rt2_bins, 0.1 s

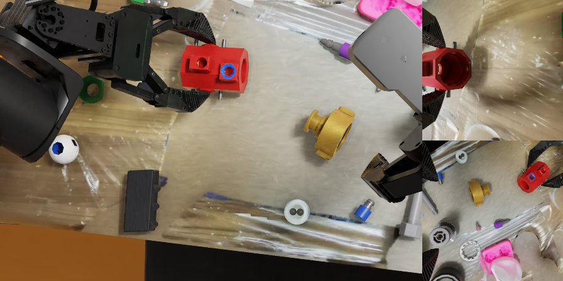R 225 -227 155, 19 25 -95, 71 -71 -5, 90. L 312 15 29, -6 -58 -81, 100 -10 0, 62. Camera 146 -210 901, 8 25 -96, 2 -97 -25

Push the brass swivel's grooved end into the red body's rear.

0 127 134 118 137 128 139 29 128 128 128 128 128 128 198
